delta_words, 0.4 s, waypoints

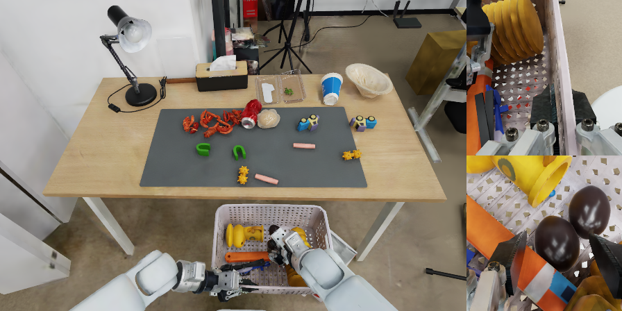R 91 938 365, -27 80 53, 79 -14 60, 55. L 19 881 217, 82 57 2, -4 10 -99, 4. Camera 863, -4 78 62, 100 5 0

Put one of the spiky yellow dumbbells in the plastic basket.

R right 96 up 122 away 41 tipnear 1 ccw 7 tipright 10 open 1 L right 0 tipaway 0 close 4
